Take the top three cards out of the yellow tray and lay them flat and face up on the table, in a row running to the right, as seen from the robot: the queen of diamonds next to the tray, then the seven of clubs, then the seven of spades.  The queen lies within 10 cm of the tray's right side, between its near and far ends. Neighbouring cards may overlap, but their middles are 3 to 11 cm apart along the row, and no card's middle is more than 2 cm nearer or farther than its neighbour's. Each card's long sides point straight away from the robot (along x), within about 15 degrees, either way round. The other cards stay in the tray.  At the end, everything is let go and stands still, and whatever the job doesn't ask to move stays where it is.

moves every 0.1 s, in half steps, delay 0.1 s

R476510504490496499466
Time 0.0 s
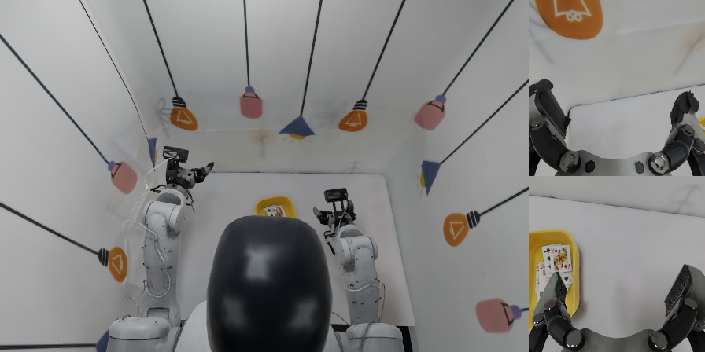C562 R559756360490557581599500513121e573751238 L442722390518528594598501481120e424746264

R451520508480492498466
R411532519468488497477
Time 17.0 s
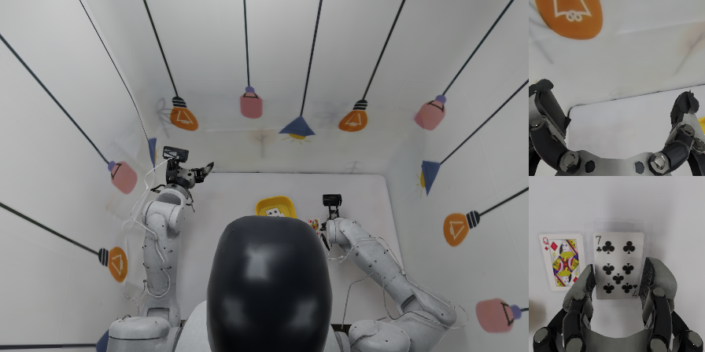C562 R569802355509590543600491498055e607728265 L442722390518528594598501481120e424746264

R498520498
R500506500
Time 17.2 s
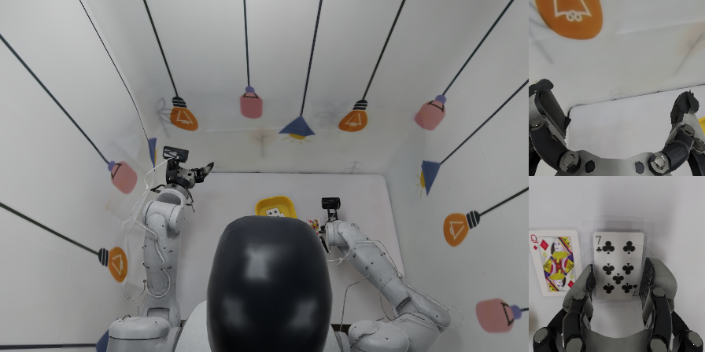C562 R569803355509590543600491498055e606729264 L442722390518528594598501481120e424746264

hold
hold
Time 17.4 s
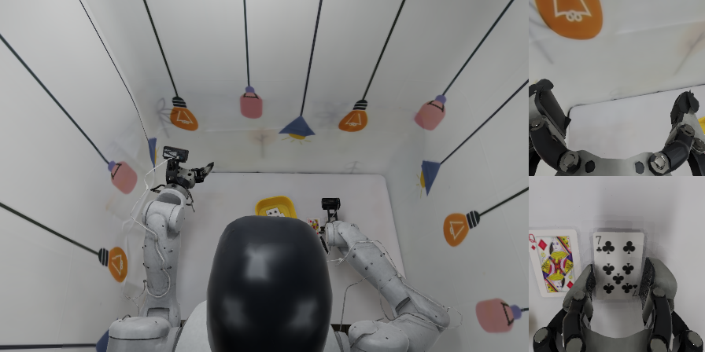C562 R569803355509590543600491498055e606729264 L442722390518528594598501481120e424746264

R500496502502500500514
R500492500502500500511
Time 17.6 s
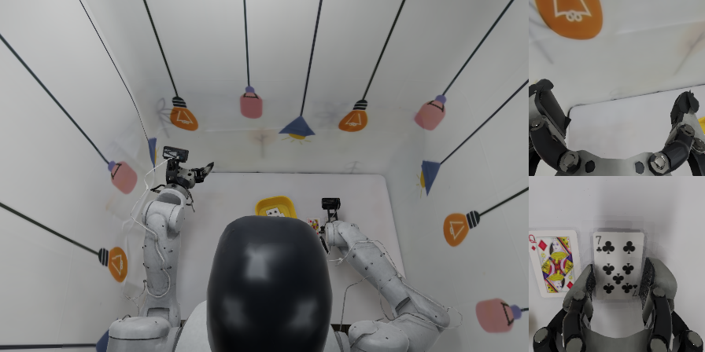C562 R569803355509590543600491498058e606729264 L442722390518528594598501481120e424746264

R500472500500500500506
R504456500
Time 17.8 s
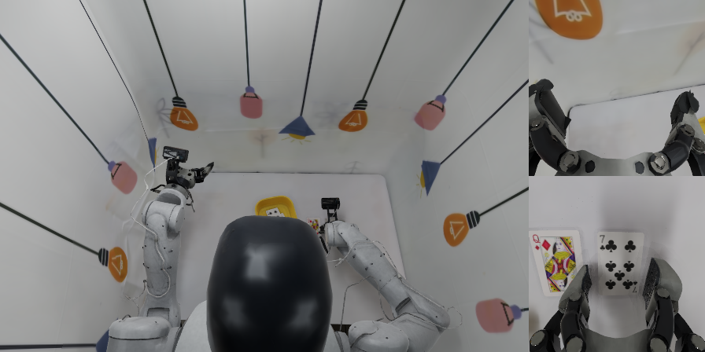C562 R569802354508590542600491498065e607729264 L442722390518528594598501481120e424746264

R497414508
R489384509
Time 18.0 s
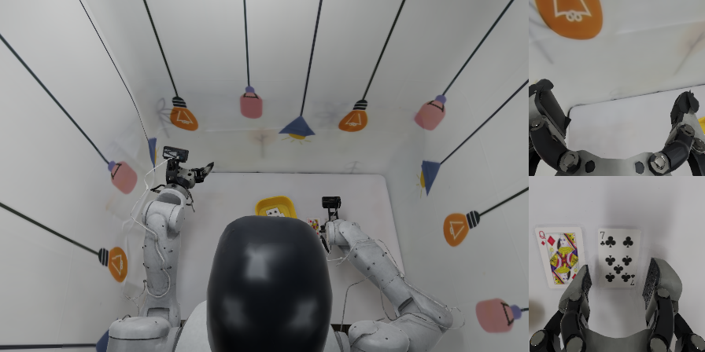C562 R568795354509591541600491498065e609726265 L442722390518528594598501481120e424746264

R442406521500490504500e489492535
R400446528497480508500e462514551
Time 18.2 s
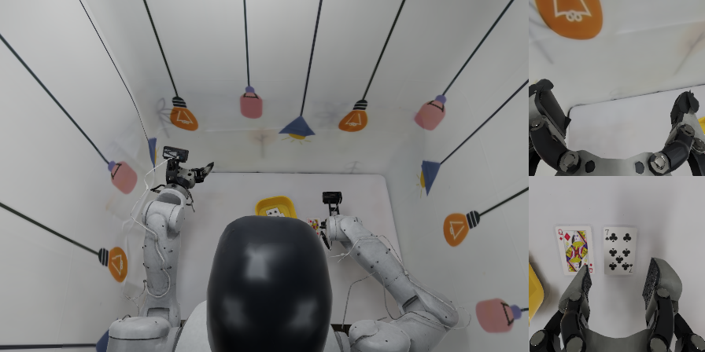C562 R561784356506591541600493503065e607726270 L442722390518528594598501481120e424746264

R370484527493476513500
R372496529495478510500
